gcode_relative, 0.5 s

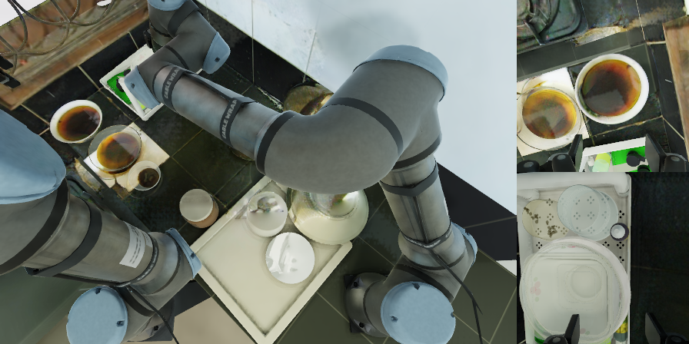R 672 270 161, 27 33 -90, -57 -70 -43, 61. L 523 581 290, 8 -4 -100, 86 51 5, 59. Camera 81 1 761, 37 -1 -93, -1 -100 0

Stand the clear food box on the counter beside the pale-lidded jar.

T1 G91 G1 X8.0 Y10.3 Z-24.5 A0.0 B0.0 C0.0 S15.4
T2 G91 G1 X0.0 Y0.0 Z0.0 A0.0 B0.0 C0.0 S58.9
